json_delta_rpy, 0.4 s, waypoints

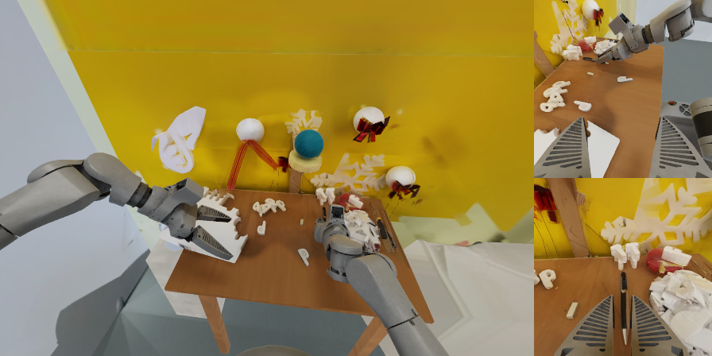R 611 -198 28, 82 -14 -55, -17 -99 -1, 28. L 444 135 150, 11 -69 -72, -99 -16 0, 119. Base. Camera 48 24 646, 81 0 -59, 0 -100 0

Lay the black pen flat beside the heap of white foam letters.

{"right": {"position": {"x": 4.8, "y": -0.6, "z": -9.2}, "rotation": {"roll": 0.0, "pitch": 0.0, "yaw": -0.3}, "grip": 0.17}, "left": {"position": {"x": 0.3, "y": 0.2, "z": -0.3}, "rotation": {"roll": 0.1, "pitch": 0.0, "yaw": 0.1}}}
